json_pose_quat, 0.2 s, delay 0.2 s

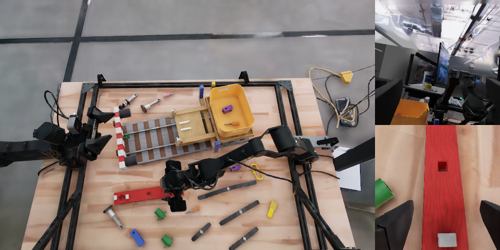R -128 93 38, -9 68 -72, 99 13 0, 63. L 24 240 301, 12 -89 44, -98 -4 18, 80. Camera -315 -10 1017, 43 1 -90, -1 -100 -1
{"right": {"position": [-0.128, 0.093, 0.038], "rotation": [0.278, -0.614, -0.696, -0.246], "gripper": 0.063}, "left": {"position": [0.024, 0.240, 0.301], "rotation": [0.621, 0.432, -0.308, 0.577], "gripper": 0.080}}

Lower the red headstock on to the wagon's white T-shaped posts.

{"right": {"position": [-0.132, 0.119, 0.019], "rotation": [0.284, -0.612, -0.696, -0.247], "gripper": 0.060}}
